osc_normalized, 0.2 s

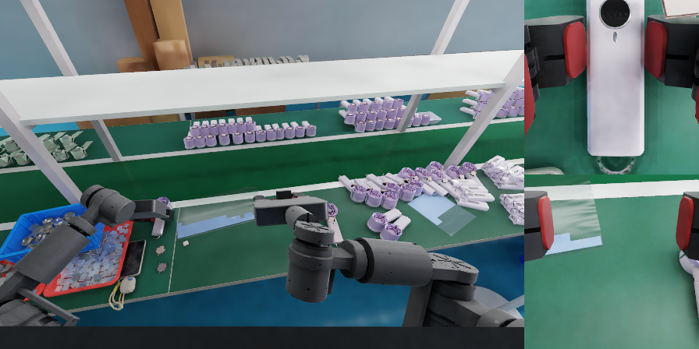R 668 -46 232, 74 7 -67, 9 -100 0, 106. L 743 459 23, 49 4 -87, 4 -100 -3, 47. Base. Camera 132 1 847, 74 1 -68, 0 -100 0

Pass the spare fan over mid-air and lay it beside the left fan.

[0.000, 0.000, 0.000, 0.000, 0.000, 0.000, -0.99, -0.006, 0.005, -0.011, 0.002, 0.006, 0.002, 0.56, 0.000, 0.000, 0.000]
